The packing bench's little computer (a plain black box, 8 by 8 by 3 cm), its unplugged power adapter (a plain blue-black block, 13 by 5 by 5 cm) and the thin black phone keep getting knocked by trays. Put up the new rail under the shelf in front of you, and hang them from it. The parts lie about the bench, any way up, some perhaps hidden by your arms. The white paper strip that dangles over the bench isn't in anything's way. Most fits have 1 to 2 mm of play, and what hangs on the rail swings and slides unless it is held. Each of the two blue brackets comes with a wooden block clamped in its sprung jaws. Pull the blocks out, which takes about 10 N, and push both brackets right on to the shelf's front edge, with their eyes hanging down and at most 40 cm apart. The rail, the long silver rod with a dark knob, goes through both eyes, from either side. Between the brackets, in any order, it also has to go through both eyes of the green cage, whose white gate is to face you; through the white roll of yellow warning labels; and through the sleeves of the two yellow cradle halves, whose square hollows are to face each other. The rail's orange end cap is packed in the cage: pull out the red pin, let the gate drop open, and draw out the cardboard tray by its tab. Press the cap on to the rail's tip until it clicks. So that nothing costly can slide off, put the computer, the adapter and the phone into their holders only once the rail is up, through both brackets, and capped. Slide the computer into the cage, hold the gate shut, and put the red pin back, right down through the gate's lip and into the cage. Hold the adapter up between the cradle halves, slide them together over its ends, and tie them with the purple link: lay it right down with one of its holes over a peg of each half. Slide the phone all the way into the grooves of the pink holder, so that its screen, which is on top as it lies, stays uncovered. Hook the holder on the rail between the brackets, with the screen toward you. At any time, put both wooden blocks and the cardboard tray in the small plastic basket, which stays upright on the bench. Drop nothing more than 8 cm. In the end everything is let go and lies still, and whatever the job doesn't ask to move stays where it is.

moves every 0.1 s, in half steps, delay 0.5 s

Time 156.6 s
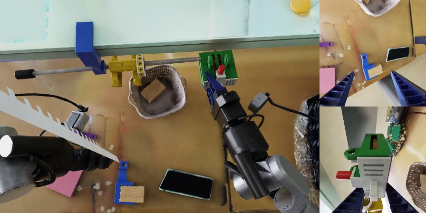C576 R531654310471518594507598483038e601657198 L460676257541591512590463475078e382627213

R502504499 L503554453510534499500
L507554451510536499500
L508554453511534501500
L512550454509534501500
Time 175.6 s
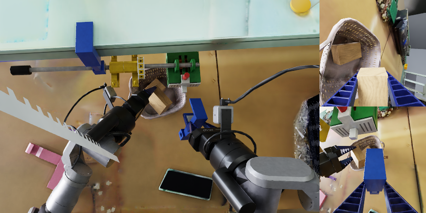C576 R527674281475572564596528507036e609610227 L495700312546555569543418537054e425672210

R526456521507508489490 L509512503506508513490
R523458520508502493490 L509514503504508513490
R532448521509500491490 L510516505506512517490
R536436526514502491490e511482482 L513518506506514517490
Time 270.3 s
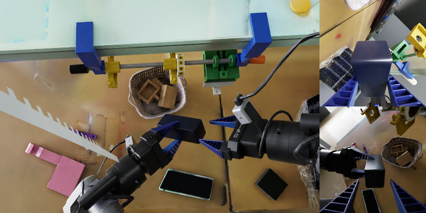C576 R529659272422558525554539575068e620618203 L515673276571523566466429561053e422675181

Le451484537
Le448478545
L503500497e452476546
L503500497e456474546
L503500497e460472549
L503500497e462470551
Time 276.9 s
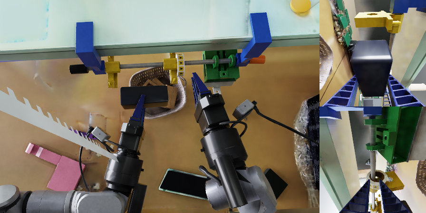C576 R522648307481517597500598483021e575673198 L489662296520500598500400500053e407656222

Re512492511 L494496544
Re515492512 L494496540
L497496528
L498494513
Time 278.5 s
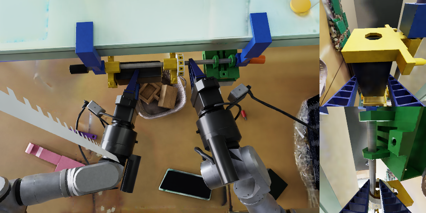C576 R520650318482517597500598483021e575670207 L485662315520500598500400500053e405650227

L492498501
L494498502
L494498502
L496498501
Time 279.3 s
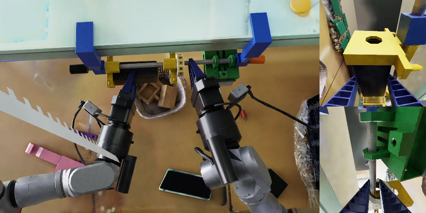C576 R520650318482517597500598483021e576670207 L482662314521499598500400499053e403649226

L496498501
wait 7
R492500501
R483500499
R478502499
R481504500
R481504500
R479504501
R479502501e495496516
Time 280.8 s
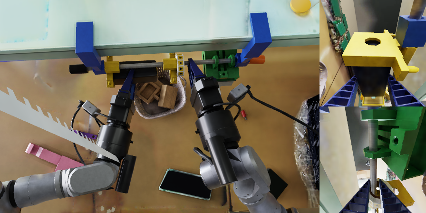C576 R519649318482517597500599483021e575670208 L482661315520499598500400499053e403649226

R479502501e497494518
R481502500
R478504499
R478504499
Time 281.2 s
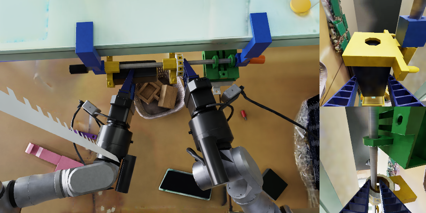C576 R515649318482517597500599483021e572671209 L482661315520499598500400499053e403649226

R479504501e497494516
R481504500e501492521
R481504500
R487504500
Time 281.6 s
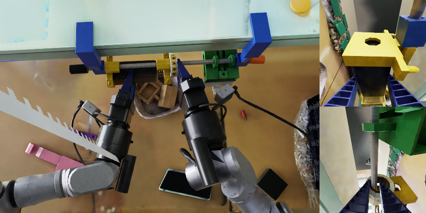C576 R511649318482517597500599483021e570670211 L482661315520499598500400499053e403649226

R489502499
R490502501e503492516
R485504501e504490520
R492504501
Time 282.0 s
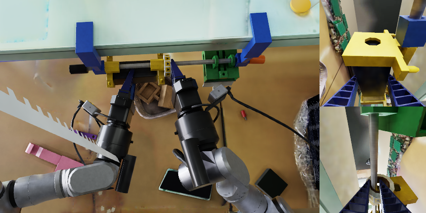C576 R507649317482517597500599483021e569670213 L482661315520499598500400499053e403649226

R496504501
hold
R504502501
R511502501
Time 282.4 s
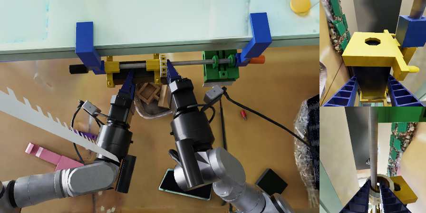C576 R505649317482517597500599483021e568669215 L482661315520499598500400499053e403649226

R511502501
R506502500e511494507
Re507494508
hold
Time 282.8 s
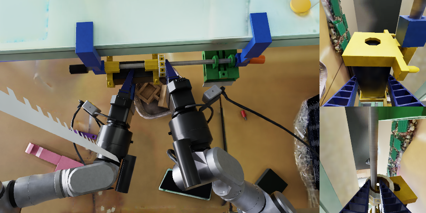C576 R504649317482517597500599483021e569668216 L482661315520499598500400499053e403649226

hold
hold
R506494473 L500502500
R513488443 L500504500
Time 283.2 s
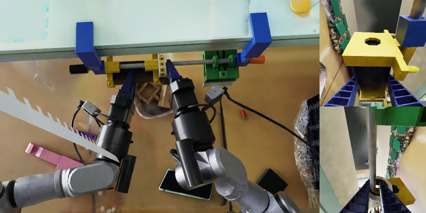C576 R506650317482517597500598483021e571668216 L482661315520499598500400499053e403649226

R509492453 L500504500
R509494453 L500506500500502500516
R514492441 L500508500498502501516
R508492455 L496508501498500501513
R503498482
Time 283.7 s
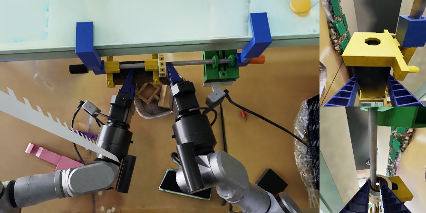C576 R507649314482517597500599483021e572668215 L482661315520499598500400499053e403649226

hold
L493502479
L488502458
L490502451
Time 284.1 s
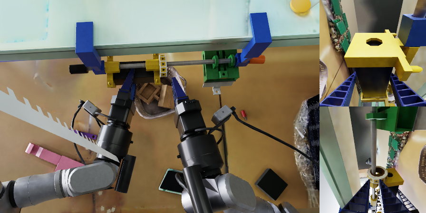C576 R509647303482517597500599483021e574670209 L482662314521500598499400500067e403649226

L493500460
L494500468
L496500480
L497500484
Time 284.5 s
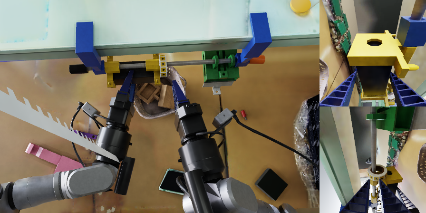C576 R509647302482517597500599483021e575670208 L481662312521499598500400500067e402649225

L496500482
L496500482
L497500486
L498500488
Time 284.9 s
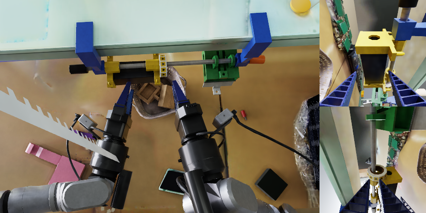C576 R509647302482517597500598483021e575670208 L479662305521500598499400500067e399650221

L499500490
L497500491
L496500489
L497500491
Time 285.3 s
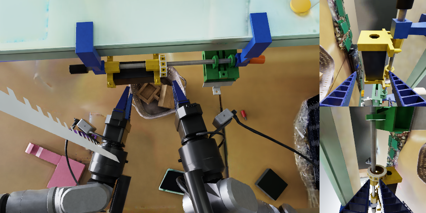C576 R509647302482517597500598483021e575670208 L479662301521500598499400500067e398650220

L499500496
hold
hold
hold
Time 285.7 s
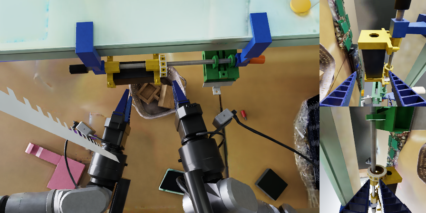C576 R509647302482517597500598483021e575670208 L478662299521500598499400500067e397650219

R506526500502502487531 L492528496496504512488
R512550498506502475531 L485558492493508523488
R509556497505502477518 L483560493493508523493
R509558497505502477533 L483560493491510524486
R512562498506502475531 L481566494490510527487
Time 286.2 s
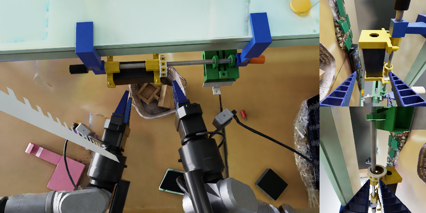C576 R509647302482517597500598483021e575670207 L478662299521500598499400500067e397650218

R512558498505502477518 L482556496492508522493
R512558498505502477517e503506465 L484556495492508522492
R514564497508502474515e502506461 L481566494492510526493
R513560496505502477508 L483556493492510522500
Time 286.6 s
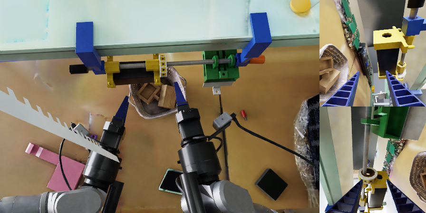C576 R511655301486514598515598488058e578671203 L476672297526508596514401504053e394647217

R520560491504500475500 L479552494493508523500
R528560491508498472500 L477554493492510528500
R525556492503498478500 L479544494492508522500
R530550490503498478500 L478536492494508521500
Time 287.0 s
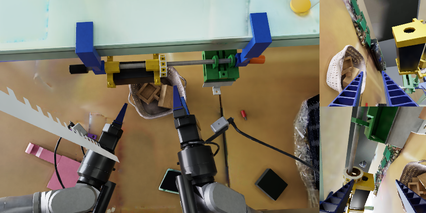C576 R514665301489510599532595494092e580671197 L472685296530518593531405509039e391643216

R541550484504496475500 L475538489494510525500
R541554484503496476500 L476536491495508523500
R541546484503494478500 L477528493494508521500
R548548480503492478500e535478472 L473530490493510523500
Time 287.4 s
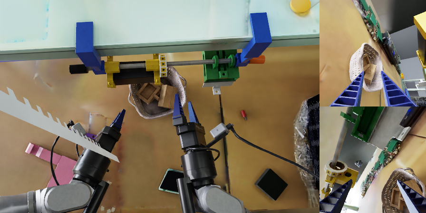C576 R518677299491507599548587499097e583670192 L468696294533529590548413511037e389639217

R552550479503492476500e535476472 L474524492495510523500
R557546481503494476500 L475522489497508522500
R561540480501492478500 L475518489497508522500
R560540478501492477500 L475518487495510523500
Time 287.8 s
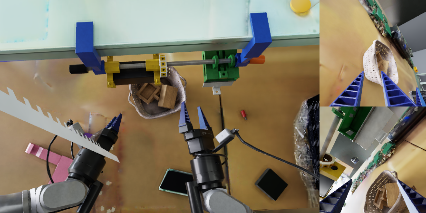C576 R526686297488504599562578504097e590667188 L464704292533539586562423511037e387636217

R540526487501496485500 L485508492496506514500
R537528484500494487500 L485508492498506513500
R549532477500490481500 L479510488498508520500
R563542473501490477500 L472514486495508523500
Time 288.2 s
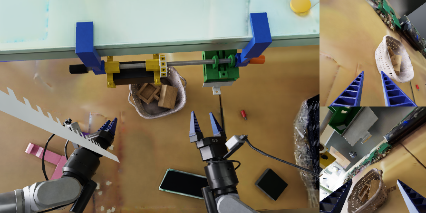C576 R536694292482504598574567510097e597662183 L458709289531547583576435509037e386632218

R539526483501494485500 L485506492496506512500
R539526479499494485500 L483506493497506511500
R547524470501490483500 L473512488498508520500
R562534465499488479500 L468512487497510522500
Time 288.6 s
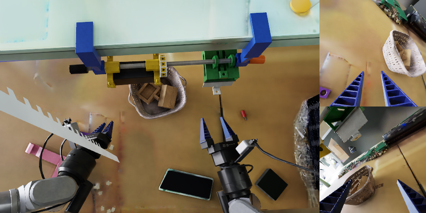C576 R545700288477505597581557516097e604656182 L453712287529553580584446506037e385628219

R539522479499492485500 L480506492498506513500
R539518477497492486500 L480506492498506513500
R543518465499488484500 L470512487496510520500
R558526458497488480500 L461512485497510522500
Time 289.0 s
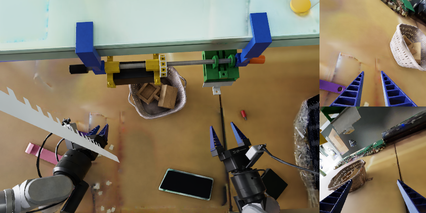C576 R553704284472507596585548521097e608650182 L449714286526558577589456503037e384625219

R537518471498492488500 L478506491497506511500
R537512471498490488500 L471506489497508511500
R543512458497486484500 L457508485499514517500
R556518452496486480500 L444510483499514522500
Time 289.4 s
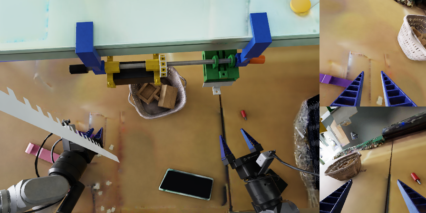C576 R563710277465512593589536529097e613643182 L443717283522563574595470498037e384622219

R534512468498492488500 L463508489498508513500
R533510466496490489500 L459506491500510513500e487490475
R539508453496486487500 L442506485501516516500e485484467
R552510447494486483500 L427510482500514519500
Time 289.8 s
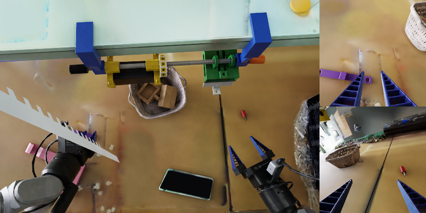C576 R571713269459517589589527536097e617637182 L436719280519567572598481491037e382618218

R530508465496490489500 L454506490499508511500
R532506464496490489500 L484504495
R537504452496486487500
R549508444492484484500
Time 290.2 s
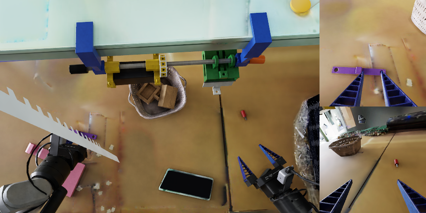C576 R579715260452523585588519544097e619631183 L427720277518569570598493481037e380615214

R530506465495490491500
R532504464497490491500
R538504449496486487500
R547508446492486484500
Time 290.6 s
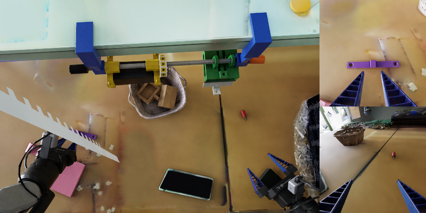C576 R586716251447531579585513552097e621626183 L419721275517571569597499476037e379612211

R530506465494490489500
R525504473497492492500
R524502471497492492500
R527504472497494492500
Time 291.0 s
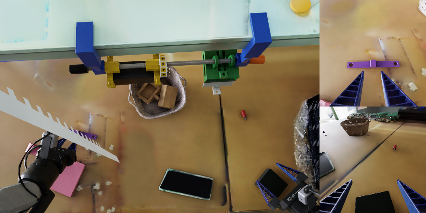C576 R592717243443537573581508558097e622622183 L419721275517571569597499476037e379612211

R520502478498494494500
R515502482498494494500
R512502485498496494500
R511500488
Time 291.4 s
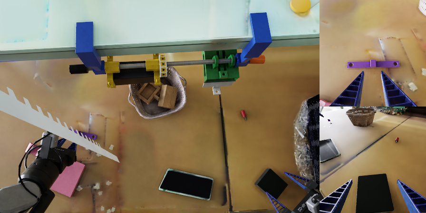C576 R599718234440545566575503566097e622619182 L419721275517571569597499476037e379612211

R509502491499498498500
R508502493499496498500
R506500494
R507500496499498498500
